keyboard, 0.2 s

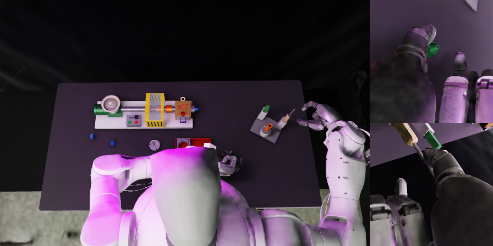R 470 1082 432, -45 86 25, -50 -1 -86, 42, tips -52 -68 202, -50 -120 201, -28 -77 98, -6 -78 91, 12 -85 82. L 217 1211 301, 67 32 67, 72 -6 -69, 41, tips -50 72 198, -49 122 198, -26 79 99, -6 81 93, 13 87 83. Camera 1262, 0 94 35, 100 0 0

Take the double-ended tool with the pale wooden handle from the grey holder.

R> a6 f11 w3 x4 thumb 1 -2 0 index 1 2 0 L> z3
